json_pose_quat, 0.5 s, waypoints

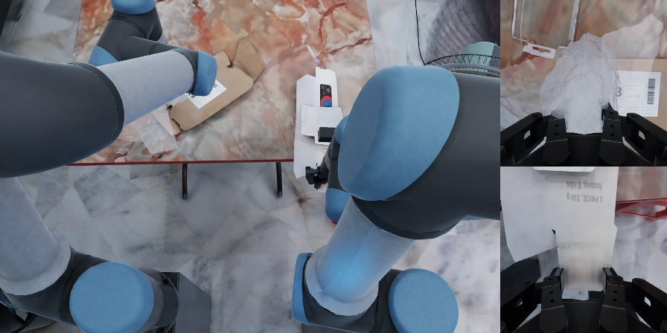R 296 -162 24, 0 0 -100, -2 -100 0, 40. L 516 253 115, 0 0 -100, 68 -74 0, 32. Camera -36 29 960, 37 0 -93, 2 -100 0
{"right": {"position": [0.296, -0.162, 0.024], "rotation": [0.001, -1.000, 0.009, 0.001], "gripper": 0.040}, "left": {"position": [0.516, 0.253, 0.115], "rotation": [0.000, 0.932, 0.362, 0.000], "gripper": 0.032}}

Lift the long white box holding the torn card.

{"right": {"position": [0.298, -0.160, 0.062], "rotation": [0.001, -0.999, 0.038, -0.001], "gripper": 0.000}, "left": {"position": [0.583, 0.381, 0.103], "rotation": [-0.002, 0.932, 0.363, -0.003], "gripper": 0.000}}
